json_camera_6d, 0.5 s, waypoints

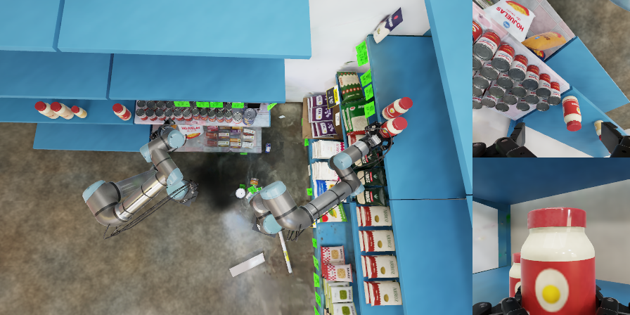R 744 -140 1216, 84 -52 15, 54 83 -15, 70. L -420 -165 1366, -51 -28 81, -68 72 -18, 87. Camera 1656, 5 -20 -98
{"right": {"position": [0.744, -0.140, 1.216], "rotation": [0.046, -0.209, -0.977, 0.543, 0.826, -0.151], "gripper": 0.070}, "left": {"position": [-0.420, -0.165, 1.366], "rotation": [0.534, 0.639, 0.553, -0.676, 0.716, -0.175], "gripper": 0.087}}

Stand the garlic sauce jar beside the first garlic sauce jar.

{"right": {"position": [0.545, -0.223, 1.306], "rotation": [0.043, -0.207, -0.977, 0.845, 0.530, -0.075], "gripper": 0.030}, "left": {"position": [-0.420, -0.165, 1.366], "rotation": [0.534, 0.639, 0.553, -0.676, 0.716, -0.175], "gripper": 0.087}}
